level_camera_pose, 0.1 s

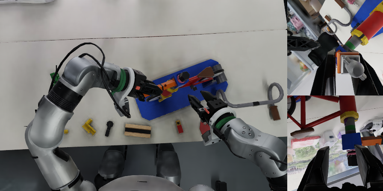R 132 620 92, -39 65 65, -92 -27 -28, 32. L 28 621 108, 79 61 -9, -45 67 58, 13. Camera 862, -1 99 15, 100 1 0
R533655273461565565408473472032 L507655277579561491455567558013

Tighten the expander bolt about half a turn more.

L506657277579561491454567558000
